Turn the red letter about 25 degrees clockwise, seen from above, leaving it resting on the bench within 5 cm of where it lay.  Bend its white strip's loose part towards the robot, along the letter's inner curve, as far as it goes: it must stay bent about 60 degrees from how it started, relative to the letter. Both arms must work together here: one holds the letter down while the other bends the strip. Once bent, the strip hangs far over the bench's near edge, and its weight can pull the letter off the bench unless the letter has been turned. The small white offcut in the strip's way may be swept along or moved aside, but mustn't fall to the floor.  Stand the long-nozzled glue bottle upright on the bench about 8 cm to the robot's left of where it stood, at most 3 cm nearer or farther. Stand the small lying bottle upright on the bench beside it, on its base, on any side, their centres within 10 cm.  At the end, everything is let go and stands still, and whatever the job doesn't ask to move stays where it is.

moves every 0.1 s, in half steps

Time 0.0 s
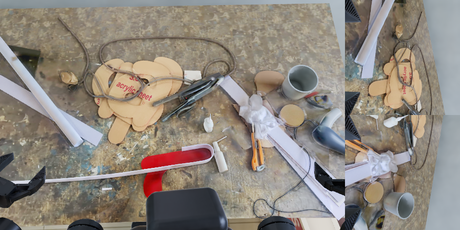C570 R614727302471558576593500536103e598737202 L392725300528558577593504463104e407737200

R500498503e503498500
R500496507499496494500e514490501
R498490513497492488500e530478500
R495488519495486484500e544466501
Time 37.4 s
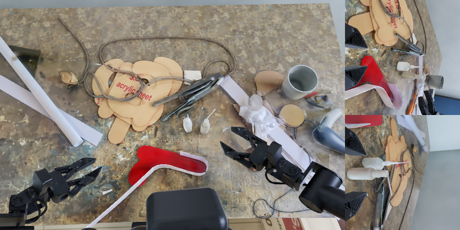C570 R543759326427530561564500577061e634688238 L436744298569547555562500421029e402710177

done
